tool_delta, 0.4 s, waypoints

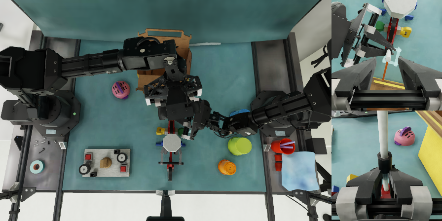R 23 666 128, -91 32 26, 26 -3 96, 5. L 24 536 132, 8 95 -31, -98 2 -18, 34. Camera 784, 0 98 21, 100 0 0

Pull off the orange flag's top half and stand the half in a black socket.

R500500500500500500495 L503501512500500501500
